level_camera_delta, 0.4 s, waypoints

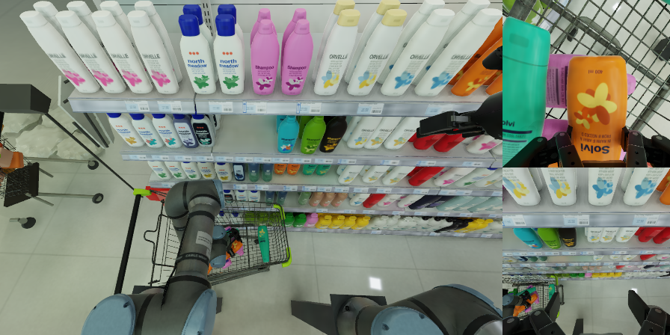R 386 344 288, 4 88 47, 100 -2 -4, 88. L -162 1392 237, 10 99 -13, 60 -17 -78, 56. Camera 755, -2 85 52, 100 2 0

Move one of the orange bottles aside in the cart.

L500500500501500500460
